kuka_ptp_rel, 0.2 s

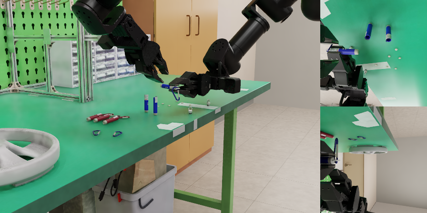R joints -56 -27 112 -68 37 -17 -47, 411 59 97, 19 98 0, 0 0 100, 13. L joints -71 39 -91 -64 126 67 -6, 435 102 136, -13 -71 -69, -13 -68 73, 27. Camera -173 1087 297, 51 -83 -22, -85 -53 0

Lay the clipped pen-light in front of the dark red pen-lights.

R: PTP_REL {A1 0.01, A2 0.02, A3 0.00, A4 -0.08, A5 -0.01, A6 0.04, A7 0.06}
R: GRIP(0.0)
L: PTP_REL {A1 1.09, A2 -4.45, A3 -0.42, A4 9.48, A5 -14.27, A6 1.25, A7 -22.84}
L: GRIP(27.9)
